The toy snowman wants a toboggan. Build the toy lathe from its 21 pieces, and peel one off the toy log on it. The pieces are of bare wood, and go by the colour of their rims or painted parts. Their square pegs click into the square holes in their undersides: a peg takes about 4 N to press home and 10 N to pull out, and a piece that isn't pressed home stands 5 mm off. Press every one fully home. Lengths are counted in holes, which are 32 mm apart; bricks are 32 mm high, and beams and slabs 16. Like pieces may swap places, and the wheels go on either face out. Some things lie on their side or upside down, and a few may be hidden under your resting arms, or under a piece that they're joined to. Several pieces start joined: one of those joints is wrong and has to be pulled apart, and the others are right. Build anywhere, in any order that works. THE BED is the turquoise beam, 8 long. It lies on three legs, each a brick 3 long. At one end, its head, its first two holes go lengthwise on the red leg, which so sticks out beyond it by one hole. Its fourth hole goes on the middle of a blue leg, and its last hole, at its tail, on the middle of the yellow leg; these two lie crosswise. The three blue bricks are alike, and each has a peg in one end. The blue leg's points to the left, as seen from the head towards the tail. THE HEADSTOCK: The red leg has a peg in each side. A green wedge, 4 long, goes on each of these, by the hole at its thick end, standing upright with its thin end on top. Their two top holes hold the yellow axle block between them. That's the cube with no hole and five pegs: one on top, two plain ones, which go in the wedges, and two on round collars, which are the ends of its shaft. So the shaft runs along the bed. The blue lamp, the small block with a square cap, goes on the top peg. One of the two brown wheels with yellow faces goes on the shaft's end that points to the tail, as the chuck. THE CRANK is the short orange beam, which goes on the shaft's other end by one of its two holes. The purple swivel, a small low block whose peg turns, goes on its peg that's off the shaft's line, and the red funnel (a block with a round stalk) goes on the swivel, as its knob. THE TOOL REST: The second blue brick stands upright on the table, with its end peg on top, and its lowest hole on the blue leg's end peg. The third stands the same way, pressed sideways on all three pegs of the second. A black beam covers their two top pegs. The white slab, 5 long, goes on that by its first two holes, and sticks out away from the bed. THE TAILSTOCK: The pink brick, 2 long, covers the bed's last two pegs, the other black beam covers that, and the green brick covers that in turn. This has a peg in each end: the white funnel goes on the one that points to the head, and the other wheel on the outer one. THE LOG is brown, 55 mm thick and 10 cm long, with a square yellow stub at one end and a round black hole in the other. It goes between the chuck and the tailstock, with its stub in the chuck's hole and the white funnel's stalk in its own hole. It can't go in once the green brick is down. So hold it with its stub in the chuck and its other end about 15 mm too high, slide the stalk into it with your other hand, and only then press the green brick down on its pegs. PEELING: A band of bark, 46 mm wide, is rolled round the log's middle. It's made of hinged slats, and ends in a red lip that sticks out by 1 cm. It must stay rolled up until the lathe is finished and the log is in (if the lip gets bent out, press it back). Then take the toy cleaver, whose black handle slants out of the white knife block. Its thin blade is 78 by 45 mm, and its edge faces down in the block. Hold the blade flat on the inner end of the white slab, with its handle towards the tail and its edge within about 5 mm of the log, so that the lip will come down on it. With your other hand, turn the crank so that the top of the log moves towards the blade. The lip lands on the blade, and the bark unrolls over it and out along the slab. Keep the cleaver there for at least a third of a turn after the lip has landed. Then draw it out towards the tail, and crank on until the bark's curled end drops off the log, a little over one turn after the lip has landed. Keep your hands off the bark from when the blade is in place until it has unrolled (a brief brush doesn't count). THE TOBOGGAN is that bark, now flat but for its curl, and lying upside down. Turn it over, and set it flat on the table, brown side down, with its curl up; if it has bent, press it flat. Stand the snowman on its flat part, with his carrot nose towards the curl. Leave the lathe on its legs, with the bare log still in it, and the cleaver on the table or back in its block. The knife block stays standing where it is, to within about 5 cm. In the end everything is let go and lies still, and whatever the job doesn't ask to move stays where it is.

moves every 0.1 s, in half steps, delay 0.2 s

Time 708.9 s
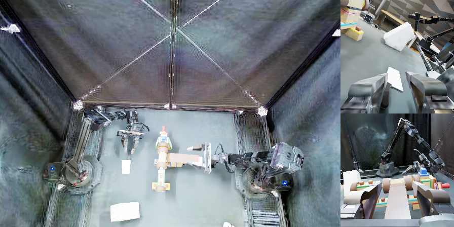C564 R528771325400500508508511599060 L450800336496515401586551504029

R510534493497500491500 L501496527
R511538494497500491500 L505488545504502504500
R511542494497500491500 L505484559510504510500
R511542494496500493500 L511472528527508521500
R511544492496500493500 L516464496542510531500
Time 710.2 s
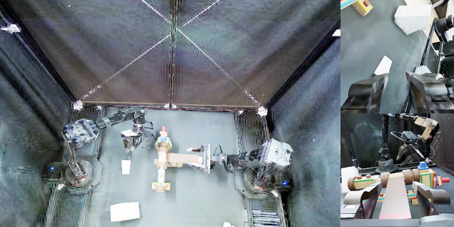C564 R528777325400500509509512599060 L454782332476566429562566541029

R511526492497500491500 L502436462559476492500
R511524492497500491500 L500434463555472485500
R513526493497500491500 L496432465551468478500
R513524490496498493500 L496432465547466473500
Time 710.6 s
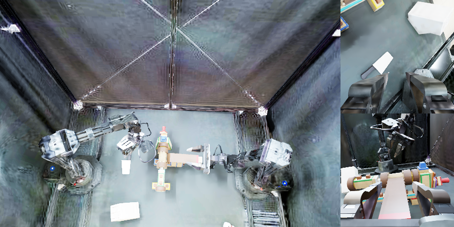C564 R528777325400500509509512599060 L453771324484588456554545571029

R513524490496498493500 L493430465538466468500
R511524492497500491500 L490430467533464462500
R513524493497500491500 L487428470526462458500
R513524490497498491500 L486426472519462453500
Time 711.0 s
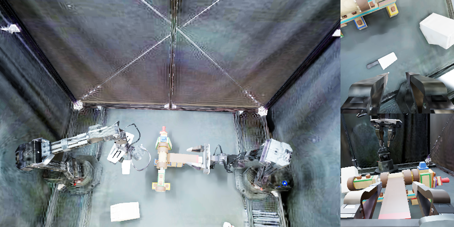C564 R528777325400500509509511599060 L451758317505598480541516590029

R513524490497498494500 L485428476512464452500
R511524492497500494500 L485430479506466452500
R513524493496500493500 L485440484499472456500
R513526493497500491500 L487448487495476460500
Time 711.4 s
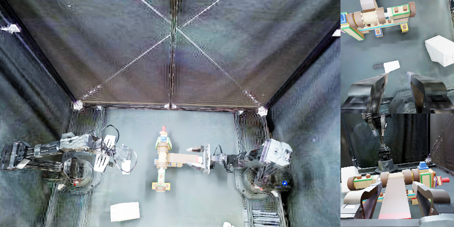C564 R528777325400500509509512599060 L446745312535594495521498598029

R511526492497500491500 L493460493493480470500
R513524490497500491500 L499466496496486476500
R513524490497498491500 L507482499497492486500
R513526490497498491500 L514492500499496493500
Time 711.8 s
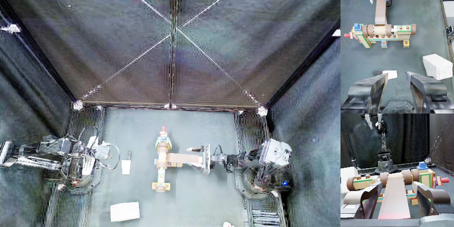C564 R528777326400500509509512599060 L441737309555583498506498600029

R511524492497498491500 L517498503
R511522492497500491500 L517498503
R513524493497500491500 L517498503
R513520493497500494500 L516498504
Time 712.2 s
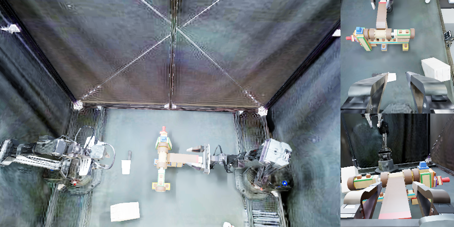C564 R528777325400500509509512599060 L440735309559581498506499600029

R514522492497498494500 L517498503
R511522492499498493500 L517498503
R513524493497500491500 L517498503
R511524494497500491500 L517498503
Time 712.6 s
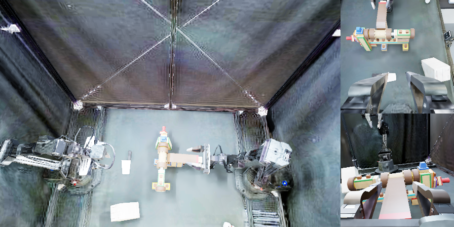C564 R528777325400500509509512599060 L440735309559581498506499600029

R513524493497500491500 L517498503
R513524493497500491500 L517498503
R513522493496500493500 L517500503
R513522493496500493500 L517498503
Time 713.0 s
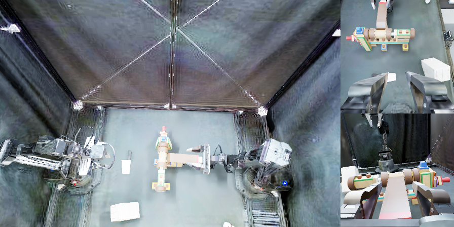C564 R528777325400501509509512599060 L440735309559581498505499600029

R513522493499500493500 L517498503
R513522493499500493500 L517498503
R511522492497500494500 L517498503
R513522493496500493500 L517500503
R511522492497498491500 L517498503
R511524492497498491500 L517498503
R513522490496498493500 L517500503
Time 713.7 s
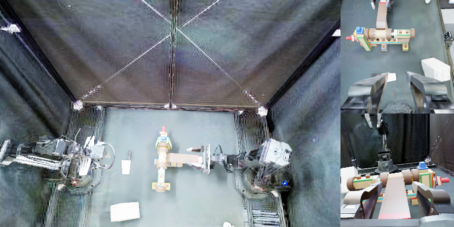C564 R528777325400500509509512599060 L440735309559581498505499600029

R513522493497500494500 L517498503
R514522494497500494500 L517500503
R511522494496500493500 L517498503
R513526493497500491500 L517498503
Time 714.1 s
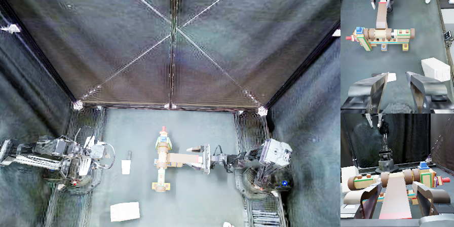C564 R528777325400500508508512599060 L440735309559581498505499600029

R511526494497500491500 L517498503
R513526493497500491500 L517498503
R513524493497500491500 L517498503
R514530492496500490500 L517498503
R520536489496500487500 L517498503
R521540487496500487500 L517498503
R520540489496500487500 L517498503
R518542487496500487500 L517500503
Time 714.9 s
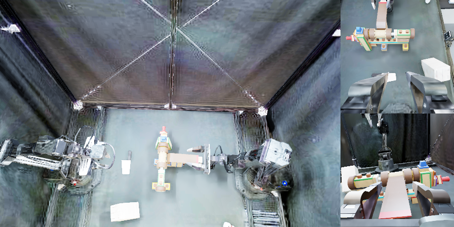C564 R529778325400501509509512599060 L440735309559581498505499600029

R517540489497500489500 L514498503
R514538489496498490500 L510496501
R514538489497498491500 L508496503
R514536492497500491500 L507496501
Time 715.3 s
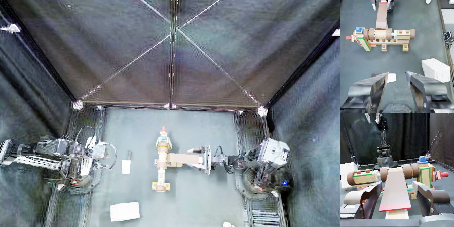C564 R530780325401504510510512599060 L441735309559581498505499600029

R513530490497500491500 L507496501
R513528490497500491500 L507496501
R514526489497498491500 L507496501
R514524489497498491500 L507496501
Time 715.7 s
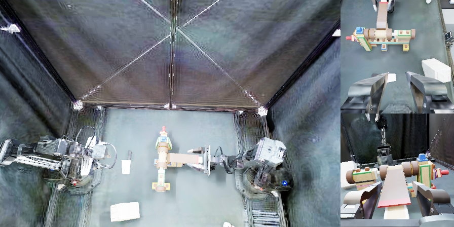C564 R530782325401504510510512599060 L441735309559581498505499600029

R513524490497498491500 L507496501
R514524489497498491500 L507496501
R513524490497498491500 L504496501
R514524492497500491500 L504494501
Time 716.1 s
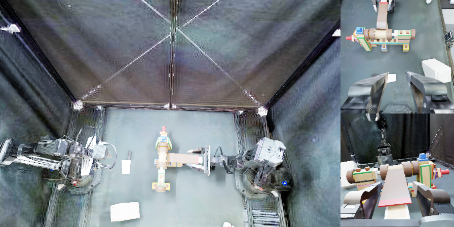C564 R530782324401504509510512599060 L442736309559581498504499600029

R514524492497500491500 L504494501
R514524492497500491500 L504494501
R516524490497498491500 L504496501
R513524490497498491500 L504494501
R514524492497500491500 L504494501
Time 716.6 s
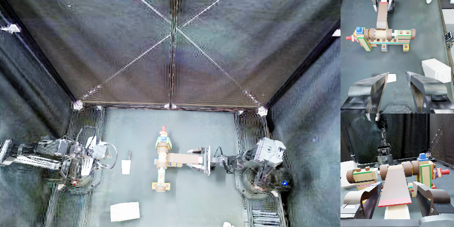C564 R530782324401504509510512599060 L442736309558581498504499600029

R514524492497500491500 L503496500
R514524492497500491500
R514524492497500491500
R514524492497500491500
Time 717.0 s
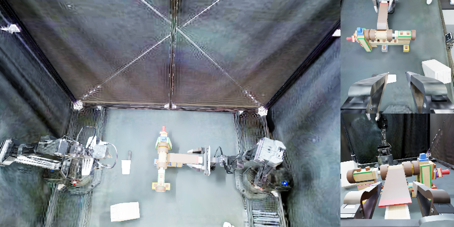C564 R530782324401504509510512599060 L442735309559581499504499600029

R513524490497498491500
R514524489497498491500
R514524492497498491500
R514524492497500491500
R514524492497500491500
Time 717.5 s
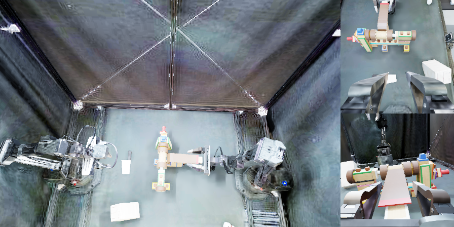C564 R530782324401504509510512599060 L442735309559581499504499600029

R514524492497500491500
R516524490497498491500
R513524490497498491500
R514524492497500491500
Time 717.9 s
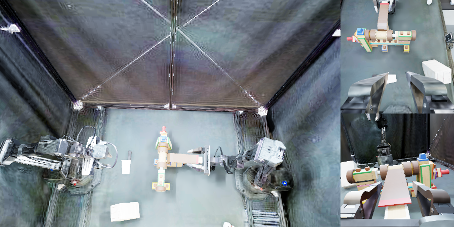C564 R530782324401504509510512599060 L442735309559581499504499600029

R514524492497500491500
R514524492497500491500
R514524492497500491500
R516524490497498491500
R514524492497498491500
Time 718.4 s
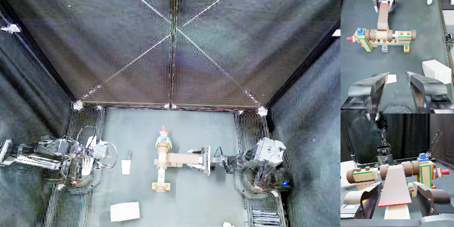C564 R530782324401504509510512599060 L442735309559581499504499600029

R513522490497498491500
R513524493497500491500
R513522493499500493500
R514522492497500494500
R514522492496500493500
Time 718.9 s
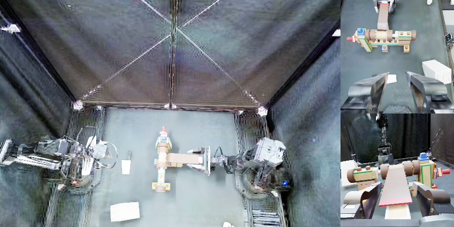C564 R530783324400504509509512599060 L442735309559581499504499600029

R514524492497500491500
R514524492497500491500
R514522492497498491500
R513524490497498491500
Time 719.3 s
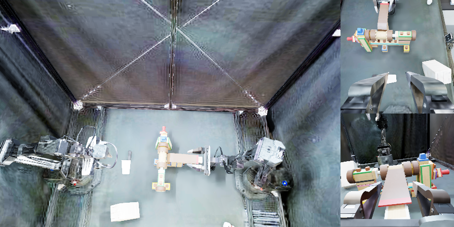C564 R530782324401504509510512599060 L442735309559581499504499600029

R513522490497498491500
R514522492497500491500
R516522493497500491500
R514520492497500494500
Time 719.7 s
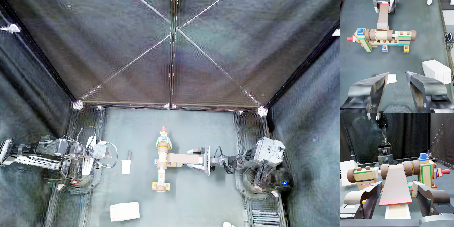C564 R530783324400504509509512599060 L442735309559581499504499600029

R514520492497500494500
R514522492497500491500
R514524492497500491500
R514524492497498491500
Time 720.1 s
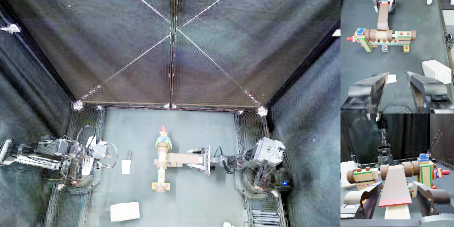C564 R530782324400504509510512599060 L442735309559581499504499600029

R513522490497498491500
R514522492497500491500
R514522492497500491500
R514520492497500494500
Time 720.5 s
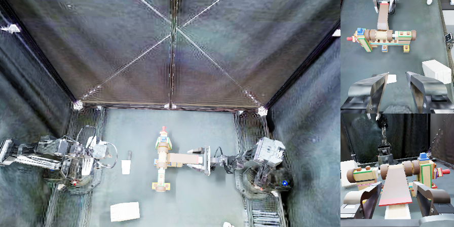C564 R530783324400504509509512599060 L442735309559581499504499600029

R514520492497500494500
R514520492497498491500
R514524489497498491500
R513522490497498491500
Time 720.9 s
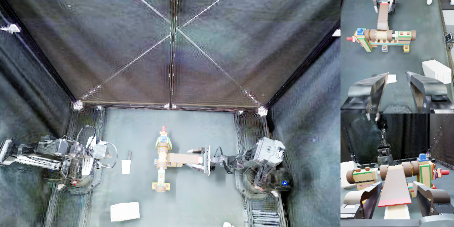C564 R530782324401504509510512599060 L442735309559581499504499600029

R514520492497500494500
R513522493497500491500
R514522492497500491500
R514524492497500491500
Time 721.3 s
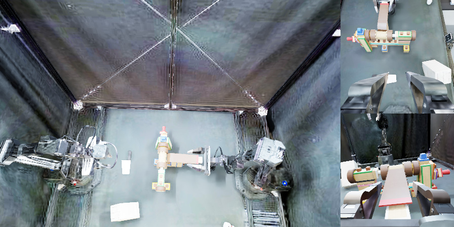C564 R530782324400504509509512599060 L442735309559581499504499600029

R514522492496500493500
R514520492497498494500
R513522490499498493500
R513522490497498491500
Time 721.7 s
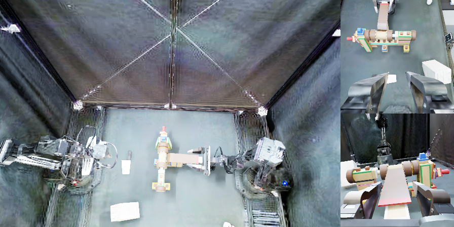C564 R530782324401504509510512599060 L442735309559581499504499600029

R514524492497500491500
R514522492497500491500
R514522492497500491500
R514522492497500491500
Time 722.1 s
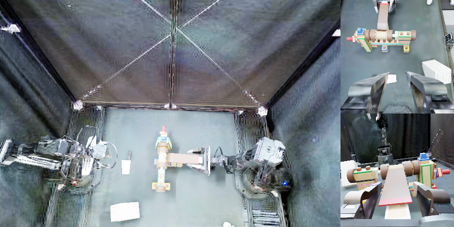C564 R530783324400504509509512599060 L442735309559581499504499600029

R514520492496500493500
R514520492497498494500
R513520490499498493500
R513522490497498491500
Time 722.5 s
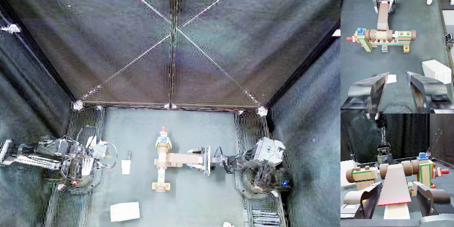C564 R530783324401504509510512599060 L442735309559581499504499600029

R514522492497500491500
R514520492497500494500
R513520493496500493500
R511522494497500491500
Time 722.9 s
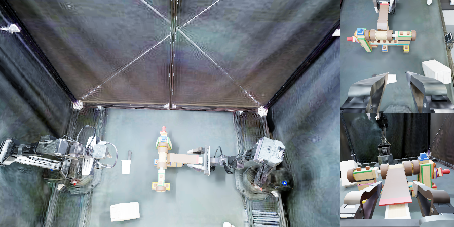C564 R530783324401504509510512599060 L442735309559581499504499600029

R513526493497500491460
R513522493497500491460
R513522493497500491460
R513520493497500491460
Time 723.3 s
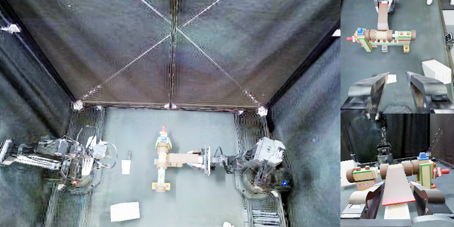C564 R530783324401504509510512599048 L442735309559581499504499600029

R513520493497500494460
R513520493497500494490
R513520493496500493490
R511524492497500491490
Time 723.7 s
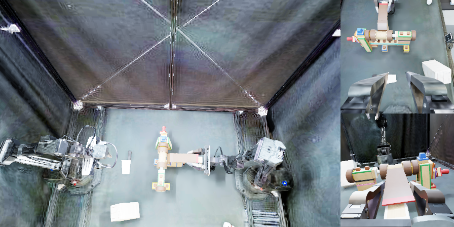C564 R530783325401504510510512599048 L442735309559581499504499600029

R513524493497500491490
R513522490497498491490
R511522492497498491490
R513522490497500491490
